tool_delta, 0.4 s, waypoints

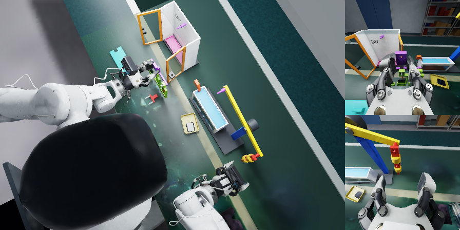R 257 1001 14, 80 34 49, 52 0 -86, 90. L -72 971 429, 86 0 52, 52 -1 -86, 26. Camera 1213, 0 97 23, 100 0 0

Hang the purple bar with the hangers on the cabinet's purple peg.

R500500500 L494438499500500501474
